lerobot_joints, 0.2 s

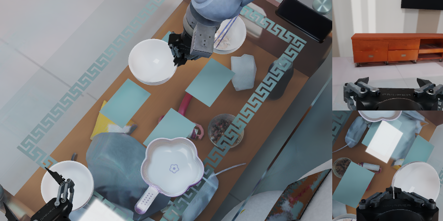R joints -117 -50 51 104 28 -6 -26, 473 -246 100, 21 12 -97, 84 48 24, 4. L joints 74 -80 -31 -116 -10 26 6, 538 194 170, 95 -17 -27, -18 -98 2, 103. Camera 164 211 1128, 23 -31 -92, -80 -60 0
{"right_j1.pos": -117.1, "right_j2.pos": -50.4, "right_j3.pos": 51.0, "right_j4.pos": 103.6, "right_j5.pos": 28.0, "right_j6.pos": -6.2, "right_j7.pos": -25.8, "right_grip.pos": 4, "left_j1.pos": 73.9, "left_j2.pos": -80.0, "left_j3.pos": -30.5, "left_j4.pos": -116.2, "left_j5.pos": -9.7, "left_j6.pos": 25.7, "left_j7.pos": 5.8, "left_grip.pos": 100}

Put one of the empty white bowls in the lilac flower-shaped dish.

{"right_j1.pos": -116.1, "right_j2.pos": -50.3, "right_j3.pos": 50.8, "right_j4.pos": 105.5, "right_j5.pos": 26.9, "right_j6.pos": -6.2, "right_j7.pos": -25.8, "right_grip.pos": 0, "left_j1.pos": 73.9, "left_j2.pos": -80.0, "left_j3.pos": -30.5, "left_j4.pos": -116.2, "left_j5.pos": -9.7, "left_j6.pos": 25.7, "left_j7.pos": 5.8, "left_grip.pos": 100}
